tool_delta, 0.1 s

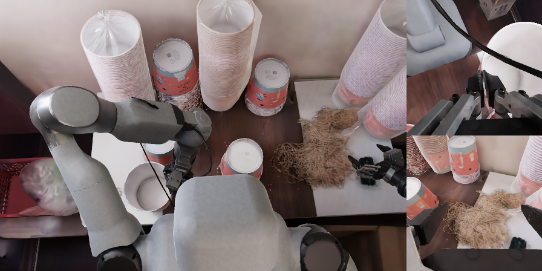R 472 1043 360, -33 59 74, 92 3 38, 100. L -117 1151 258, -25 89 -37, -95 -16 27, 4. Camera 1333, -1 93 37, 100 1 0

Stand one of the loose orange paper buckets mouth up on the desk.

L508492505491497517496
